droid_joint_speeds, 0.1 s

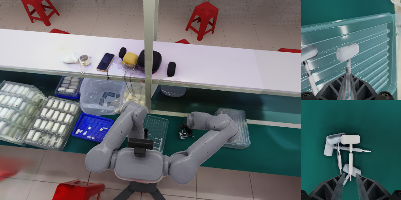R joints 31 -47 -83 -104 41 11 27, 326 -318 67, 0 1 -100, 99 13 0, 13. L joints -12 -117 72 -121 77 -6 -60, 282 -9 43, 57 -23 -79, 75 -24 61, 4. Camera -106 -47 1334, 48 3 -88, 10 -100 1

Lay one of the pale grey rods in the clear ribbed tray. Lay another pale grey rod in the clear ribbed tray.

[-0.43, -0.09, 0.19, 0.15, 0.07, 0.07, -0.21, 0.84, 0.34, 0.42, -0.08, 0.15, 0.18, -0.34, -0.11, 1.00]
